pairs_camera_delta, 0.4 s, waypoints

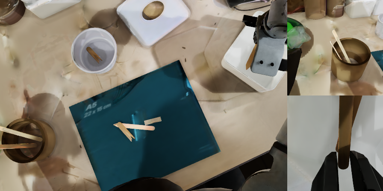R 249 -119 825, 6 10 99, -97 -24 8, 11. L -275 198 676, -8 -93 35, 99 -12 -9, 82. Camera 856, -7 -11 -99

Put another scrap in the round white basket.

R: position x=-6 y=-9 z=-88 rotation rx=-0.2 ry=+0.4 rz=-0.4 grip=+10 | L: rotation rx=+0.1 ry=+0.0 rz=+0.1
